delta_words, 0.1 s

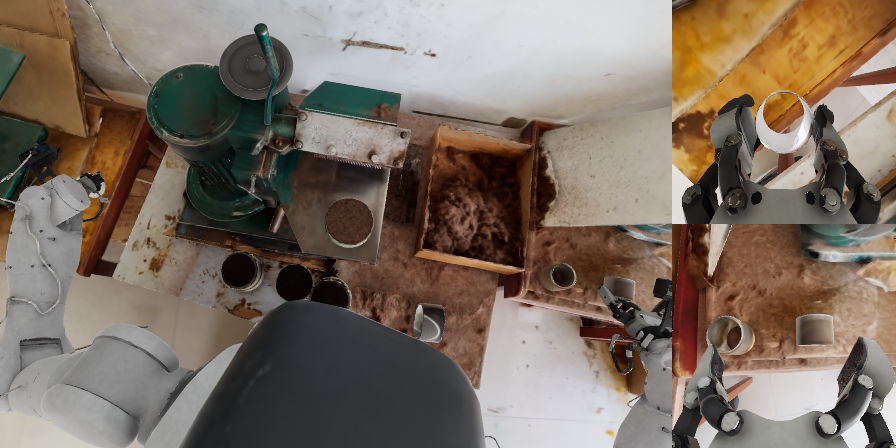R 652 840 44, 20 63 75, 97 1 -26, 120. L -632 898 323, -33 82 47, 82 0 58, 56. Camera 988, 0 97 24, 100 0 0

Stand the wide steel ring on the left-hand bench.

R right 13 down 9 near 4 tipaway 0 L left 8 down 3 away 10 tipaway 1 ccw 2 close 15
